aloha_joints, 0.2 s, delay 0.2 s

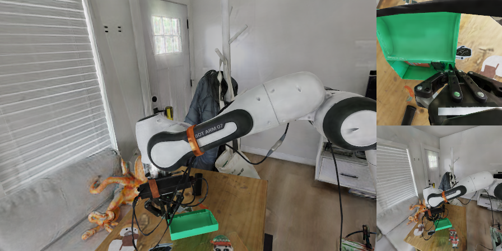R joints -1 21 17 -93 2 106 61, 598 179 71, -19 11 -98, 71 70 -5, 3. Camera 250 569 597, 50 -79 -36, -86 -51 -6
[-0.013, 0.370, 0.294, -1.623, 0.030, 1.844, 1.067, 0.04]

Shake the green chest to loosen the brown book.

[-0.133, 0.606, 0.308, -1.310, 0.279, 1.554, 0.992, 0.00]
